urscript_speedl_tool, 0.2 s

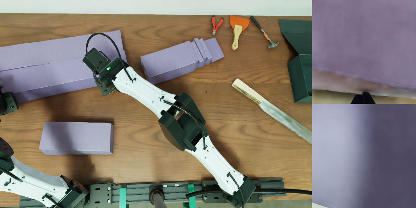R -150 760 339, -20 95 26, 82 2 57, 0. L -515 754 251, -16 91 39, 93 1 37, 0. Camera 785, 3 95 32, 100 -4 0

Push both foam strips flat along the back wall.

speedl(in_tool([0.069, 0.017, 0.025, 0.00, 0.25, -0.01]), a=5) # right
rq_move(255) # right
speedl(in_tool([0.115, 0.012, 0.055, -0.01, 0.11, 0.05]), a=5) # left
rq_move(255) # left
